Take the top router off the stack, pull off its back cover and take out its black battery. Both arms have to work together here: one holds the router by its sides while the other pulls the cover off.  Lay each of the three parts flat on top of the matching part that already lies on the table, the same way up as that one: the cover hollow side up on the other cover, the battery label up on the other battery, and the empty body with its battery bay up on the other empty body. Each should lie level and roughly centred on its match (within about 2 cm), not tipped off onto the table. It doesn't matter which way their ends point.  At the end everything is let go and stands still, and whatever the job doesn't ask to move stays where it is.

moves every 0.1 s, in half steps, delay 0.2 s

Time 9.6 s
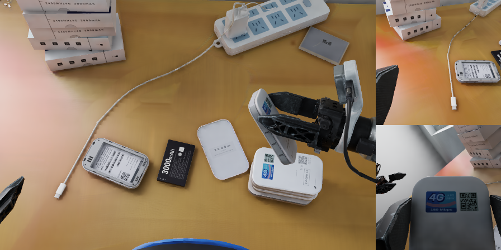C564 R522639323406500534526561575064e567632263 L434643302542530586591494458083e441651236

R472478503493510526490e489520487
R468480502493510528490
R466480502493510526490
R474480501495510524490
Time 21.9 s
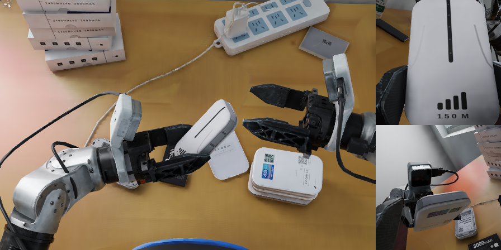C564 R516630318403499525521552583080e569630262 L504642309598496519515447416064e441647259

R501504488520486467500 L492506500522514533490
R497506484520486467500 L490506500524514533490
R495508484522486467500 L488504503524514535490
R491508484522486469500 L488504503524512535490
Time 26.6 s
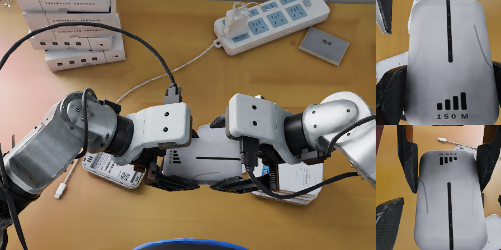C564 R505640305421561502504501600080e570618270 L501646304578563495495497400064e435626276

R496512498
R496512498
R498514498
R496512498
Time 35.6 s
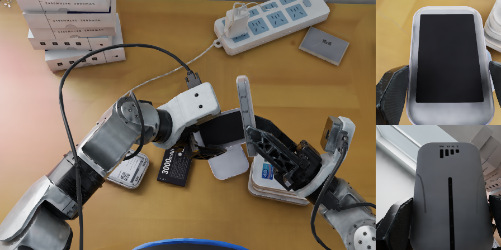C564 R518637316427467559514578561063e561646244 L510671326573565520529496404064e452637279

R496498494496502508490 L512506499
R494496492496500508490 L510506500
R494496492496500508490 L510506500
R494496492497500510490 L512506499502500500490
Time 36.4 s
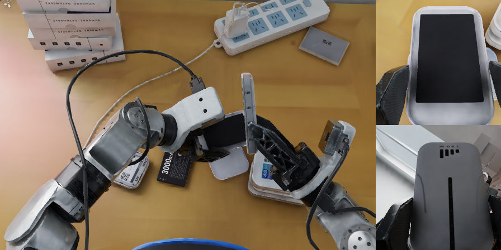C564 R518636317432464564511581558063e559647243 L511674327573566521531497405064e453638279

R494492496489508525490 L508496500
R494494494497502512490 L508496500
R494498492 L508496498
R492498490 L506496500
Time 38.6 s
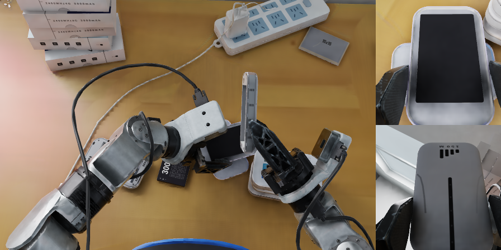C564 R518635317441459569503585552063e555649240 L512679324573565521530498405064e453640277

L500522494
L500518494
L500512494
L500508496
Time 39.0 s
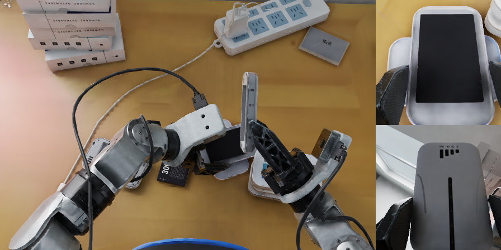C564 R518635317441459569503585552063e556649240 L512681324573565522530498405064e454641276

L500508496
L500508494
L500506494
L502504496
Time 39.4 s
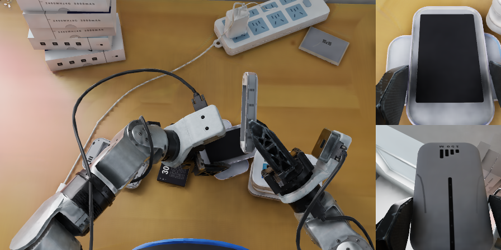C564 R518635317441459569503585552063e556649240 L512682324573565522530498405064e454641276

hold
hold
hold
hold
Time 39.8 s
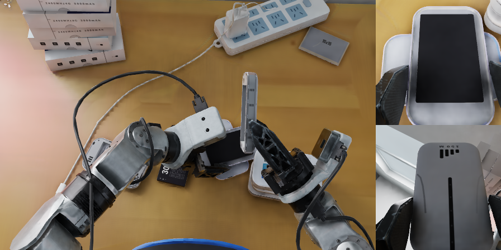C564 R518635317441459569503585552063e556649240 L512682323573565521530498405064e454642276

L500502500498500500516
L500500500500500500516
L500500500500500500512
hold
hold
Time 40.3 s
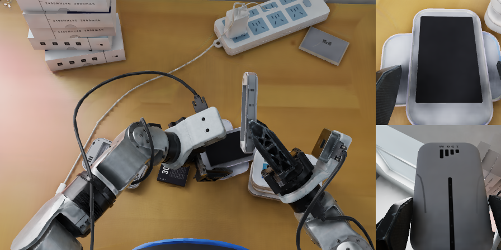C564 R518635317441459569503585552063e556649240 L512683323573565521530498405078e454642276

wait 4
L498488500
L496476500498498498500
L496466500
L500460500498498494500
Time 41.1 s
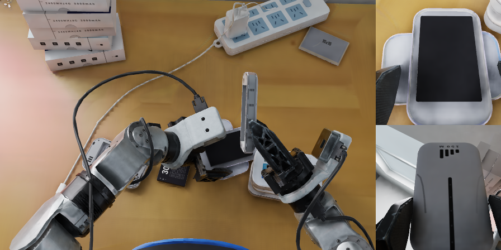C564 R518635317441459569503585552063e556649240 L512682323572566521530498405078e454641276

L500462502
L498462502495496484500
L496462502493492476500
L496464502491490472500
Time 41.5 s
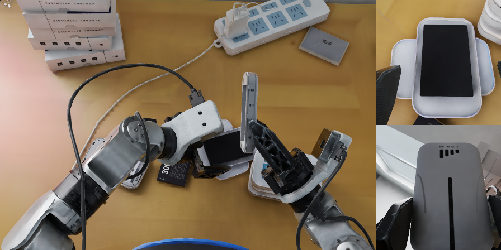C564 R518635317441459569503585552063e556649240 L511677323573565521531496405078e451640276

L496462502490490468500
L494460502488488465500
L494466502491490470500
L494464502491490470500
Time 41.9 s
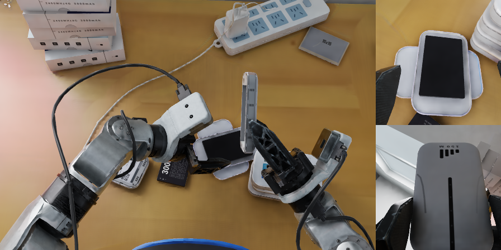C564 R518635317441459569503585552063e556649240 L510672323581554522535486407078e449641274

L494462502490490468500
L494468502491490472500
L494466502491490470500
L492462502490490466500
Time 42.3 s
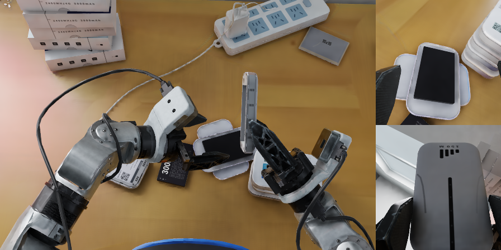C564 R518635317441459569503585552063e556649240 L509667323587542524537474411078e448643271

L494468500493490470500
L494464502493490470500
L494462502490490468500
L494466502491490472500
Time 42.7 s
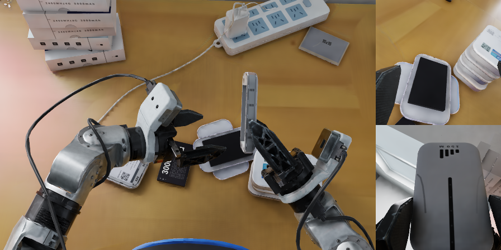C564 R518635317441459569503585552063e556649240 L508662323591529528538463415078e447645269

L494468500489490471500
L492466500488490467500
L494470500491492470500
L492468500491490470500
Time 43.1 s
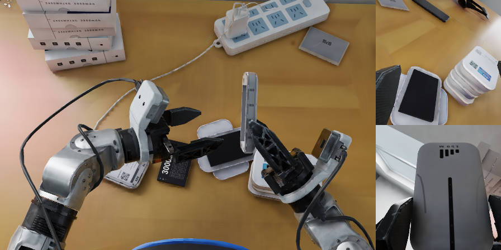C564 R518635317441459569503585552063e555649240 L507657324593516532536452420078e447647266

Re490504500 L492466498488490469500
Re490504498 L492470498489490473500
L492468500489490471500
L492466498488490469500
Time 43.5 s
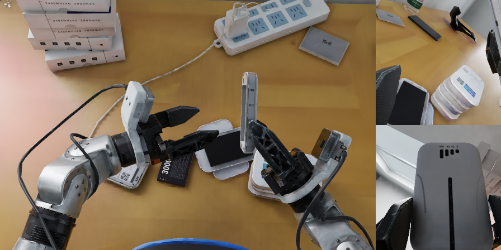C564 R517635317441459569502585552063e555650240 L505652324593503538532441426078e448649263

L494472498491492472500
L492470498491492470500
L490468498488490469500
L492472498489492473500
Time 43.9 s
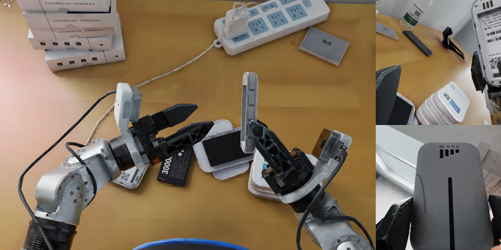C564 R518635317441459569503585552063e554650240 L504647324590490543526433431078e450651260

R488502501 L494474498491494476500
R476504501 L496478496491494476500
R468504502 L496478494491494476500
R470502501 L496480496493494478500
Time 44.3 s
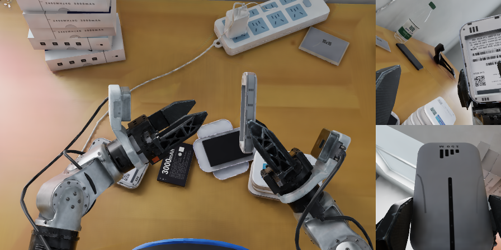C564 R517636317441459570503585552063e554650240 L502643325585480549520425436078e452653258

R472500501 L496482496493496480500
R474500501 L496484496493496482500
R474500499 L498484496493496482500
R476500499 L500486494493498484500
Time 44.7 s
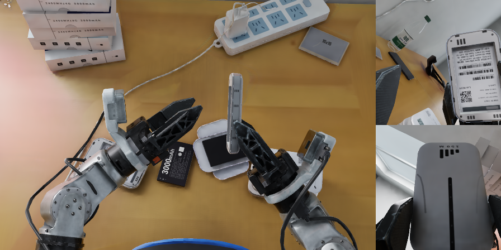C564 R512636317441460570503586552063e551651240 L501640325580473554513421440078e454654256

R478502501 L500488494495498486500
R480502501 L500490494495498488500
R484500501 L502492496495500488500
R484502501 L502492496495500488500
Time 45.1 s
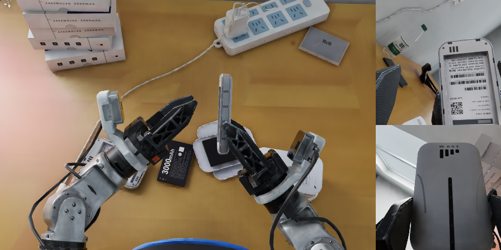C564 R509637317441459570503585552063e549652240 L500637325576468557509418443078e455655254

R484502501 L502492496496500490500
R482500501 L502494494496500490500
R482502501 L502492494496500490500
R484500501 L504494494496500490500
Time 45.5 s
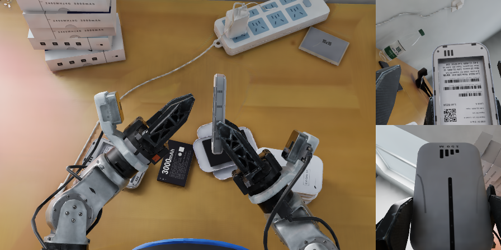C564 R507637317441459570503585552063e548652240 L500636325573466559506417444078e457655254

R484502501 L504492494496500490500
R482502499 L504492494496500490500
R482502501 L504492494495500488500
R482500501 L504494494497500488500
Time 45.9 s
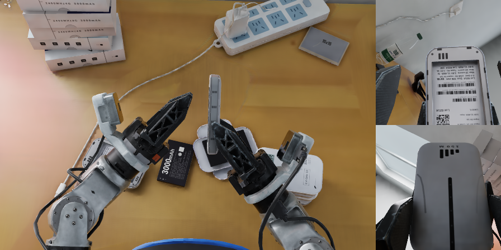C564 R506637317441460570504585552063e547652241 L499635325571464561503416446078e458656253

R482502501 L504494494498500490500
R484500499 L502494494498500492500
R488500499 L504494494498500494500
R490498498 L506498494
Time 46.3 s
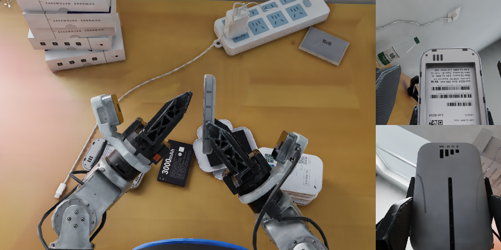C564 R504638318441460570503585552063e546653241 L499633325568461563500415447078e459656252

R492498498 L506500494
R492498498 L506500494
R492498498 L506500494
R494498500 L508500496
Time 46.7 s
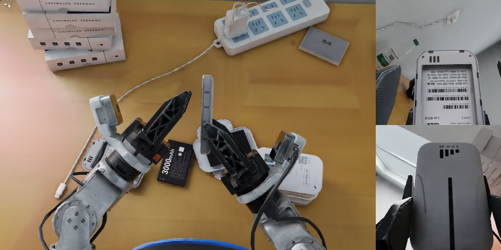C564 R504638318441460570504585552063e545653241 L498633325567461563500415448078e459656252

L506500498
hold
hold
hold
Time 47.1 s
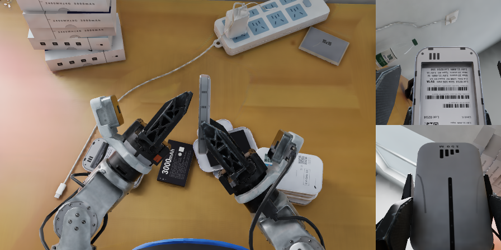C564 R503638318441460569503585552063e545653241 L499633325567460563499415448078e460656251

hold
L508502502498500498500
L516502503498500496500
L518502505498498496500
L514502503
L514498503
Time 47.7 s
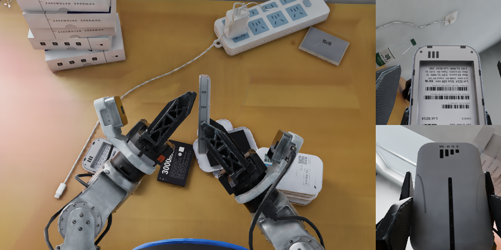C564 R503638318441460569503585552063e545653241 L500633325566460564497414449078e461656251

L516498503
L518498503
L516498501
L512498501
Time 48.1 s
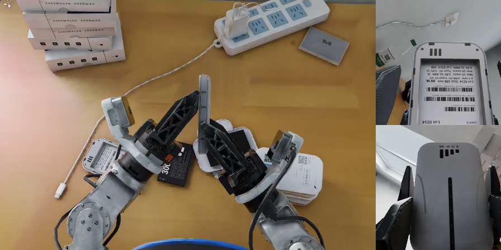C564 R503638318441460569503585552063e545653241 L502633325565460564497414449078e463657251

L508498502
L504498502
L504498500
L504498500
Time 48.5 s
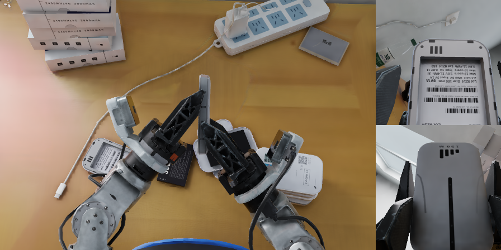C564 R503638318441460569503585552063e545653241 L504633326565460565497414449078e463657251

L504498500
L504498500
hold
hold
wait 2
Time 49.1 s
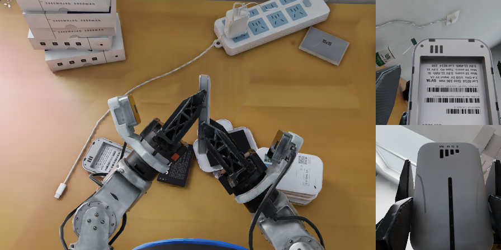C564 R503638318441460569503585552063e545653241 L504633326565460564498414449078e464657252

L500498500500500498471
L500498500500500498471
L500500500500500500482
L498502500500500500487
L498500500500500500487
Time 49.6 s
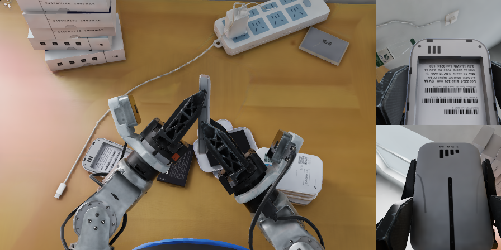C564 R503638318441460570503585552063e545653241 L504633325565459564497414449063e464657252

L498500500500500500487
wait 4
R500500500500500500514
R500500500500500500510
R500500500500500500507
hold
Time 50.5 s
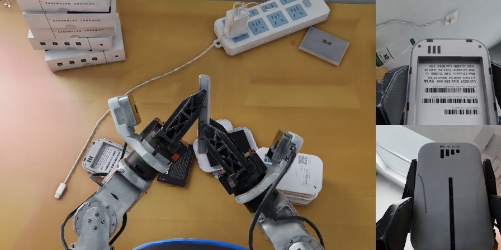C564 R503638318441459569503585553069e545653241 L504633325565459564497414449063e464657252

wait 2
R512502497 L492504500502502504490
R524504495 L482508499504504508490
R524502495 L482508499504504508490
R530502497 L484508499504504510490
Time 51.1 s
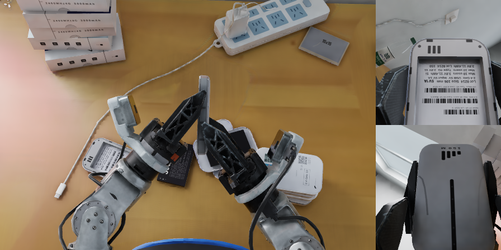C564 R503638317440459569503585553073e545653241 L504633325567460563498414448063e463656252

R532500496 L486510499507506514490
R538502496 L486514499509508518490
R538500496 L486518499511508517490
R526500497 L484522499511510521490
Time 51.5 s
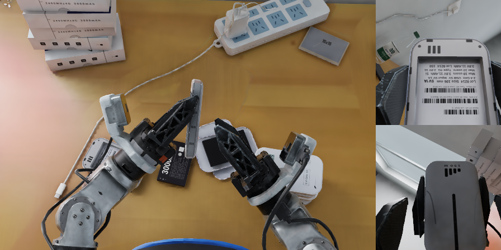C564 R508638317440459569503585553073e548652240 L501635325572463559502416445063e458656253

R514500499 L482526497513512527490
R508500500 L484524497511510525490
R506500500 L482524497513510525490
R506502500 L480524497513510527490
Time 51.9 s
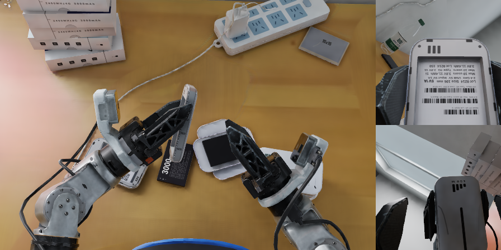C564 R511638316440459569503585553073e550651240 L499639324580470551509421439063e452653256

R506502500 L480522501513510525490
R506502500 L480524499513510525490
R504502500 L478526499515510527490
L478522501513508525490
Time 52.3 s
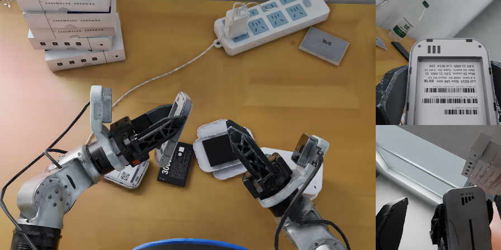C564 R511638316441459569503585553073e550651240 L496643323588480543516428433063e446650259

L478520503513508525490
L476522501515510527490
L476520503515508525490
L476522503515508525490
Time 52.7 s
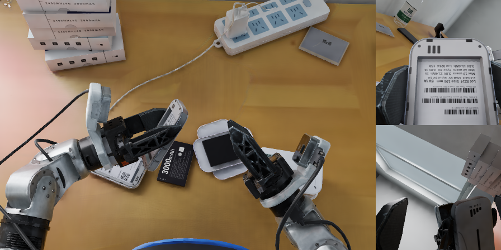C564 R511638316441459569503585553073e550651239 L494648322593491534521436426063e443647261

L474522503517508527490
L472520503515506525490
L474520503515508525490
L472520503517510527490
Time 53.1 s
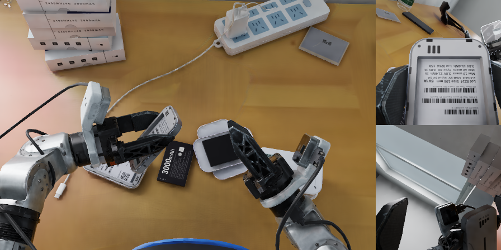C564 R511638316441459569503585553073e550651239 L491652321596503527524445420063e440644263

L474518505515508525490
L472518505515508527490
L472520503517508529490
L472518505517506525490
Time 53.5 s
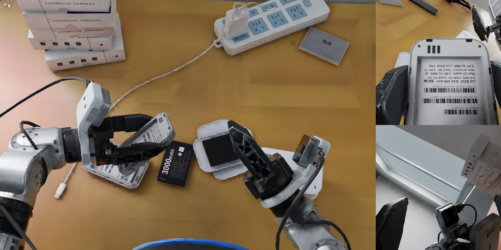C564 R512638316441459569503585553073e550651239 L488656320597516520525455414063e438642265

L472518505517508525490
L470518507517510527490
L472516507517508527490
L472518505517508527490
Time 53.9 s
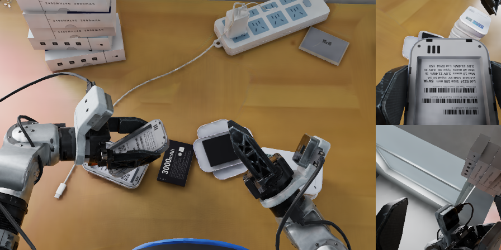C564 R512638316441459569503585553073e550651239 L485661319594529515525466409063e437640266

L472518505517508527490
L472514507517508525490
L472514507515506523490
L472512507515506523490
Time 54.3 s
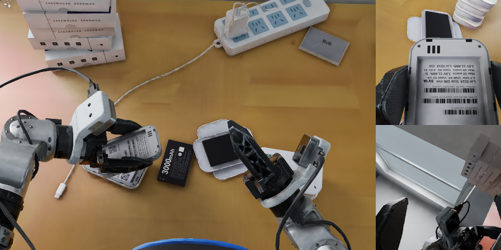C564 R512638316441459569503585553073e550651239 L482665318590543511522478405063e435638267

L474510509515506523490
L478506509515506519490
L480504509513504515490
L480504509513504515490
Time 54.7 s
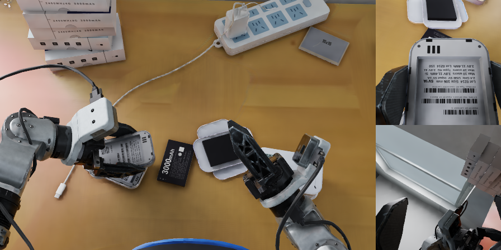C564 R512638316441459569503585553073e550651239 L479669317584554509519486403063e435636267

L481504511513502513490
L481502513513502513490
L481500513511502511490e490484504
L483500513508500510490e492484504
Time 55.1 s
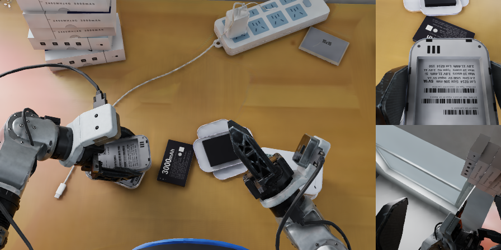C564 R512638316441459569503585553073e550651239 L477671316580560507515492401063e434636267

L487500511506498504490
L491502510504496500490
L489500513506496500490
L491502512506496502490
